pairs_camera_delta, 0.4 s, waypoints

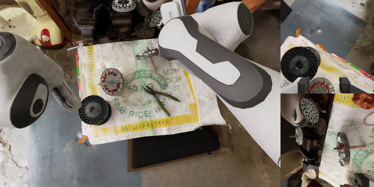R 85 -198 594, -49 -14 86, 29 90 32, 70. L -251 -19 561, 0 22 98, -63 -76 17, 41. Camera 753, 0 -21 -98

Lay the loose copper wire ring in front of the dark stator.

R: position x=+62 y=+56 z=+40 rotation rx=-21.3 ry=+23.8 rz=+4.9 grip=+1 | L: position x=+0 y=+0 z=+0 rotation rx=+0.1 ry=+0.0 rz=+0.0 grip=+3
